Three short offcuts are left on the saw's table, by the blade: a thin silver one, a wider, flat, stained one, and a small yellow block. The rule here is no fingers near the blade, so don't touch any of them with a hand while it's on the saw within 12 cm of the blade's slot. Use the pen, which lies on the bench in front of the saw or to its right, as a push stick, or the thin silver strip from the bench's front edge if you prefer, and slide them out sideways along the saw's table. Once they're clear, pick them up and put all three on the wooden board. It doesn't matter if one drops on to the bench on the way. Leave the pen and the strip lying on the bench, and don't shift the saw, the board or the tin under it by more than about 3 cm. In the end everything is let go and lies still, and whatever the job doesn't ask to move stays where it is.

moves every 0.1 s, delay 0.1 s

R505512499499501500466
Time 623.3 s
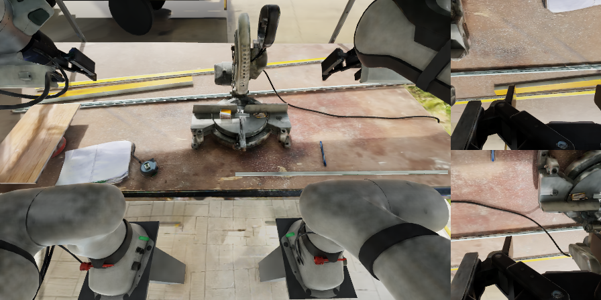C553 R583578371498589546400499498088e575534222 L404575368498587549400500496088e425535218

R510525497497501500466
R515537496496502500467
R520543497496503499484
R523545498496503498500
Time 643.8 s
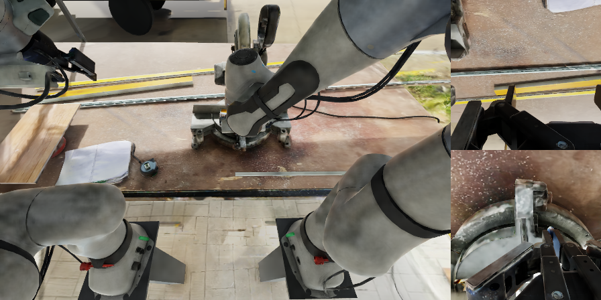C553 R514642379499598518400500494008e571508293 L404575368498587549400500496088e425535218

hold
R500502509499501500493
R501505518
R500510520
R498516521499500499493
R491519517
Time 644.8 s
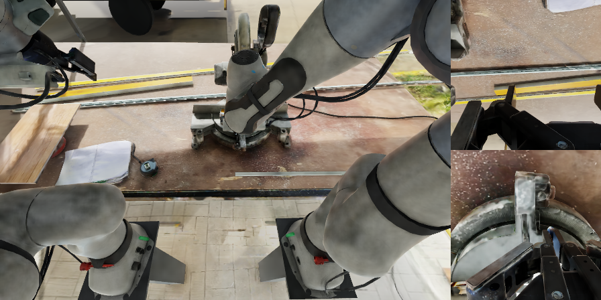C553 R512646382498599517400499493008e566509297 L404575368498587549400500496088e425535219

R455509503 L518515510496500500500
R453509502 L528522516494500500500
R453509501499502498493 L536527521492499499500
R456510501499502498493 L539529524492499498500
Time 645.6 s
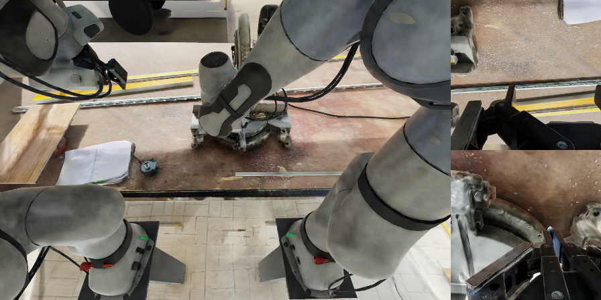C553 R492645380496598518401498490008e556511300 L419589375497593537400498496088e424524231

R483510503499504497493 L539523526491499497500
R502507502499504498493 L540523526491499497500
R517503501499503498493 L540524527491499497500
R531499501499503498493 L540524527492499497500
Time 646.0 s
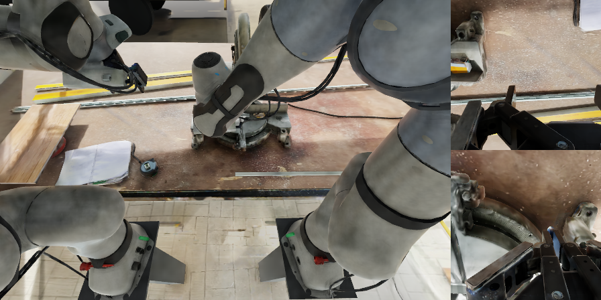C553 R491646381497598518400499491008e555511300 L429596381497595530400498496088e424517243

R542494500499503498493 L540525527492499497500
R549491499 L540525526492498497500
R553490499 L541525525491498497500
R554492499 L541525525491498497500
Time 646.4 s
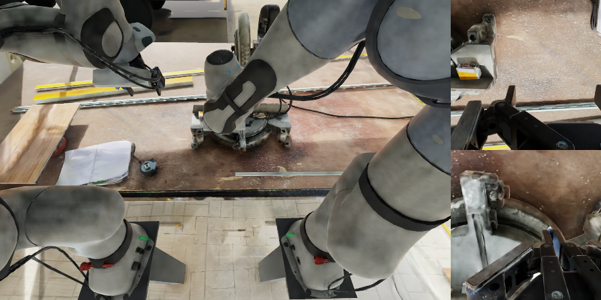C553 R502645382498599516400499494008e561510299 L439604386497598522400498495088e425511257

R553495500 L541525526491499497500
R552497501 L541526526491499497500
R551499503501500498493 L541526526491498497500
R550499504 L540526526491498497500
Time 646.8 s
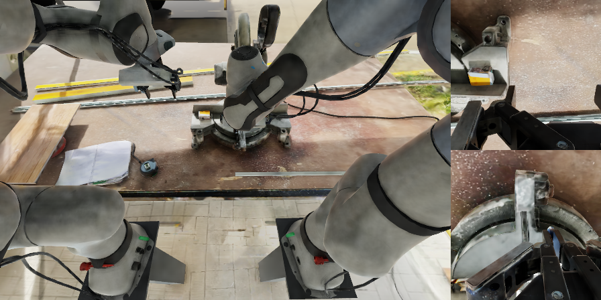C553 R518644382498599515400499495008e569509295 L450612392498599514400499495088e426508273

R549499505 L539526525491498498500
R543503506 L537527524491499499500
R538507506 L536529523491499500500
R525507504 L533531521492499501500
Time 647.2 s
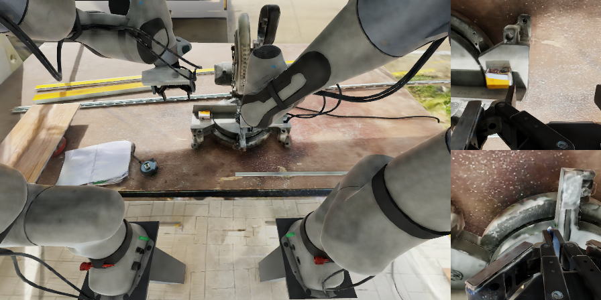C553 R531644384499599515400499495008e574508294 L461620398501600506400501494088e427508289

R514505503 L531532520493499501500
R505502503 L529534519495499501500
R502500504 L527534518497499501500
R502500504 L519524515
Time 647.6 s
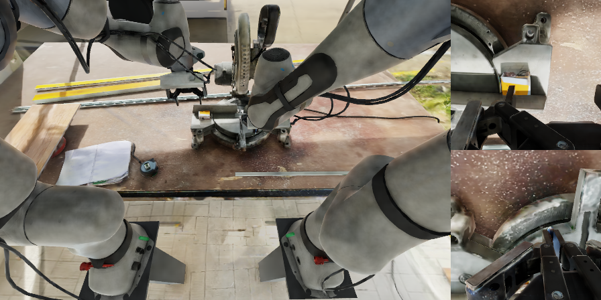C553 R534646383498599515400499495008e575508293 L469629402501600501400501493088e428511301

R502500504 L517523514
R502500503 L514521512
R502501502 L513520512
L511516509
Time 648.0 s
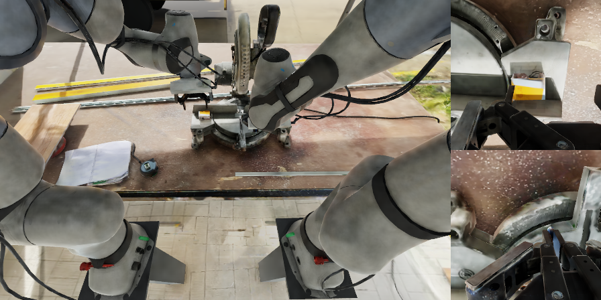C553 R535645384499599517400500493008e575508293 L473636404501600499400501493088e429513310

L510514509
L509512509
L508511508
L507510508
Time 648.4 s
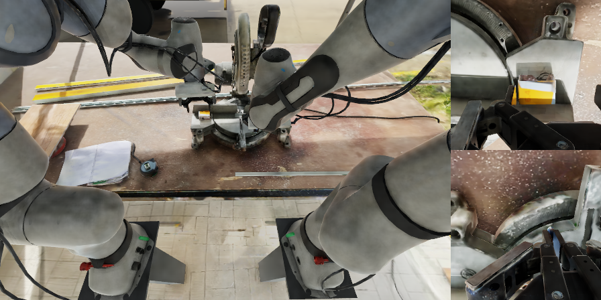C553 R535645384499599517400500494008e575508293 L476641405502600499400501493088e429515314

L507510508
L506509508
L506509508
L505508507
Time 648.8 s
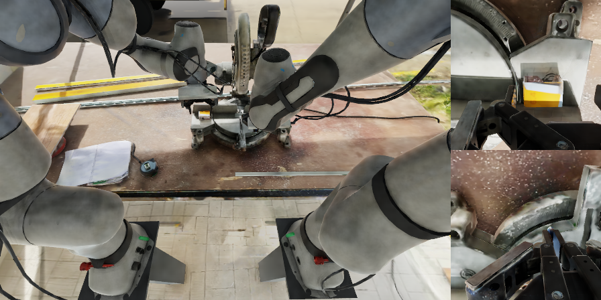C553 R535645384499599517400500494008e575508293 L478644406502600499400501493088e430517316

L504506506
L502503506
L501502505
L501501505
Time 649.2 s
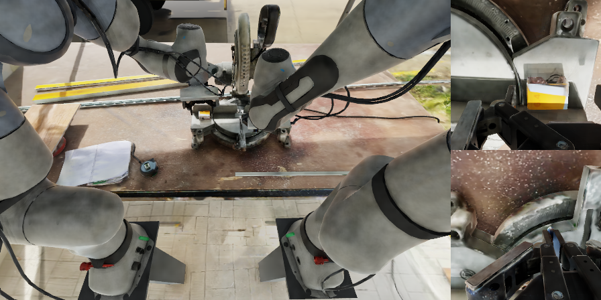C553 R535646384500599517400501494008e575508293 L479645407501600499400501493088e430517318

L501501504
L501501503
L500501502
hold
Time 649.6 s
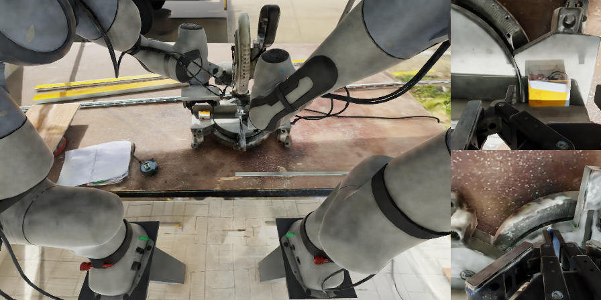C553 R535646384500599517400501494008e575508294 L479645408500600500400500493088e430518318

hold
hold
hold
hold
R500503501 L501505501500501500484
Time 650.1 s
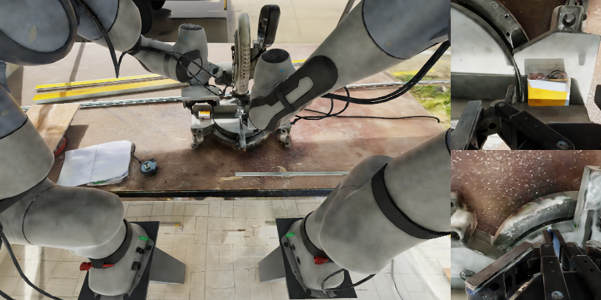C553 R535646384500599517400501494008e575508294 L479645408500600500400500493088e431518319

R500507500 L503510502500501501484
R500511500 L503515502500501500484
R500513500 L503518502
R500511499 L502513501
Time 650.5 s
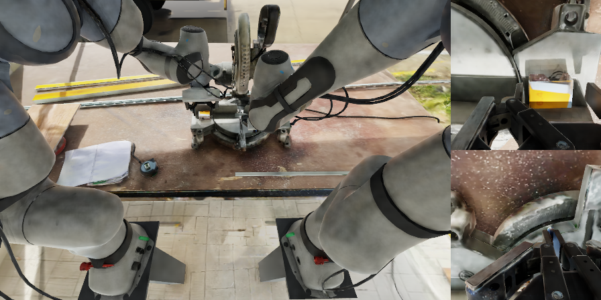C553 R535648385500598517400501494008e574508295 L480648408500600500400500494072e431519320

R500507498 L500508501
R499504498 L500502501500499500460
R499501498 L500499501500499500460
R499500498 L500498501500500501460
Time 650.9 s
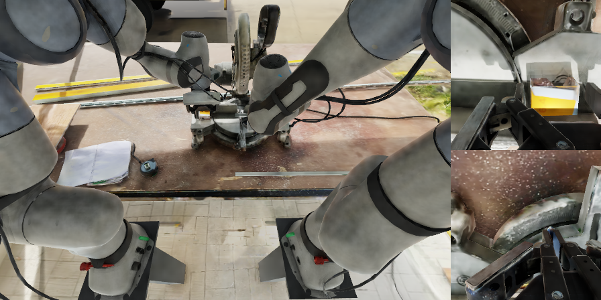C553 R535649385500599517400502494008e572509297 L480651409500600500400500493057e431520322

R499500498 L500499500500500501460
R499500498 L499500499499500501460
R499500498 L499500498499500500460
R499500498 L499500498499500500460
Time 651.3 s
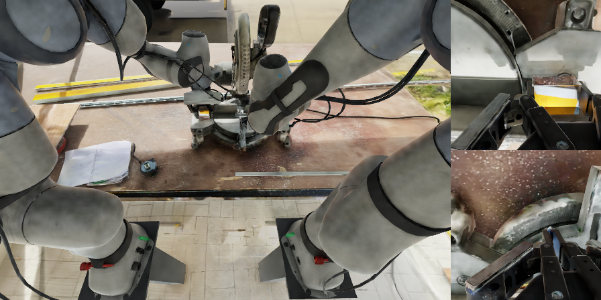C553 R535649385500599517400502494008e572509297 L480650409500600501400500493050e431520322

R499500498
R499500498
R499500498
hold
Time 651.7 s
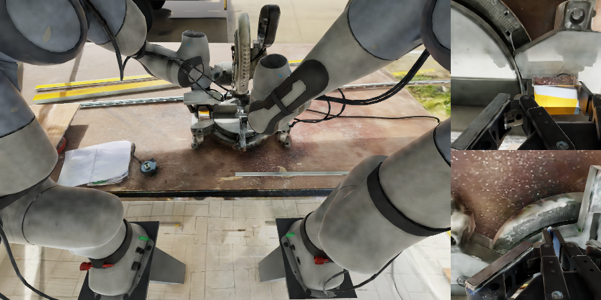C553 R535649385500599517400501495008e572509297 L480650409500600500400500493050e431520322

R493500498 L500487498
R488500498499498501493 L500475497
R483500499 L494464495
R480500500 L489456492
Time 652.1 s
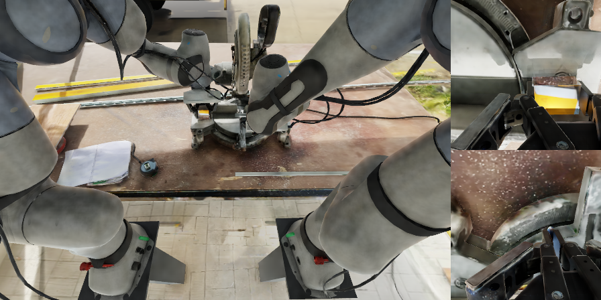C553 R533649384499599517400499496008e572509297 L479648409499600500400499493050e431519320

R479500501500497499493 L478459488
R477500503500497499493 L468465485500500498490
R482500505 L472478485
R483501506 L471486483
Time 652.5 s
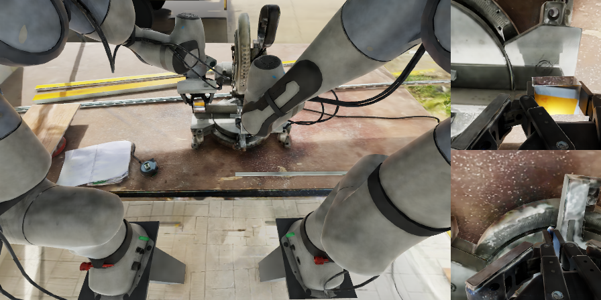C553 R527649382497599516400498493008e571509297 L473638409498600500400498493050e429516315

R485501507 L474490482
R485501507 L475490483
R487501507 L480490485500500498490
R487501507 L482490486
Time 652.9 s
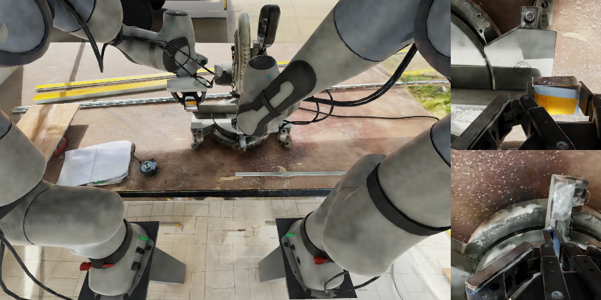C553 R524649382497599516400498492008e569509297 L466636408498600500400498492050e428514311

R488501506 L485490486
R489501506500500498493 L487491486
R490501506 L487491486
R490501506 L487491486
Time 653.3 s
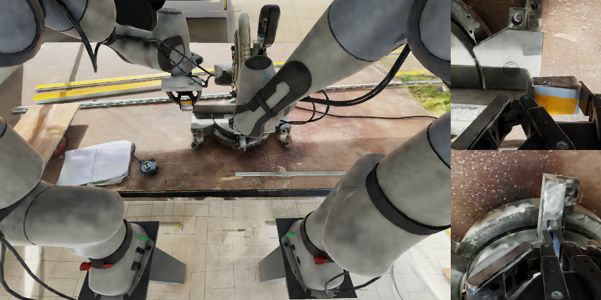C553 R521649382497599517400498491008e568509298 L462635407497600500400497492050e427513309

R490501506 L487491487
R490501505 L488491487500499497490
R491501505 L490492488
R493501505 L493493488
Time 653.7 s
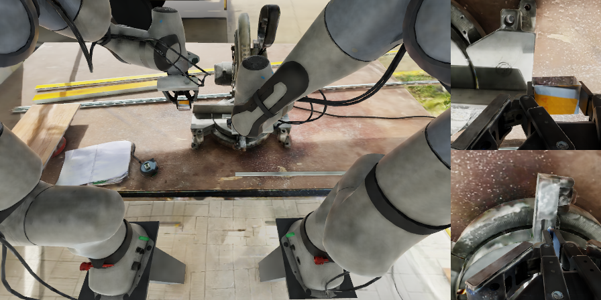C553 R520649382497599517400498491008e567509298 L460634406498600500400498491050e427512307

R495501506 L496494488
R496501506 L497495488
R496501506 L498495489
R497501505 L498494489
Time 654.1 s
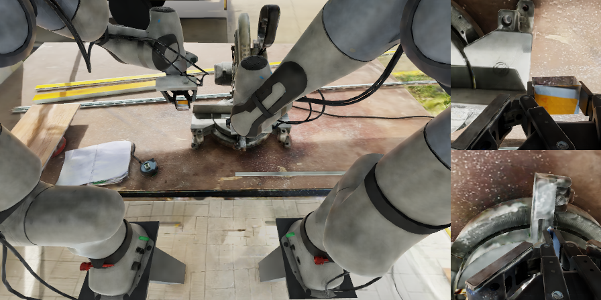C553 R519649383497599517400498491008e566509298 L459634406498600499400498491050e426512306

R498501503 L497494491
R499501502 L497495494
L499498497
hold
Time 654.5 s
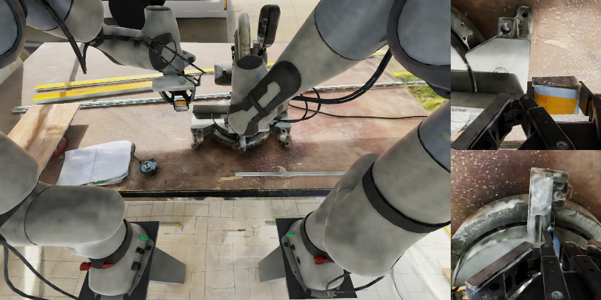C553 R518650384499599517400500492008e565510299 L458632403500600499400500491050e426511303

R502499498 L502502502
R502499498 L503503503
R502499498 L503502504
R502499498 L503502504
